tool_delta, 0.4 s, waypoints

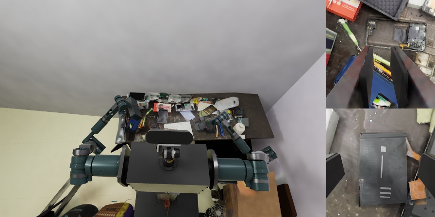R 278 1238 614, -16 91 39, 91 -1 41, 74. L -170 1132 652, 41 90 14, 32 0 -95, 16. Camera 1274, -1 85 53, 100 1 0

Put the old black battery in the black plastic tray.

R492498517500500501499 L500500500500500500499
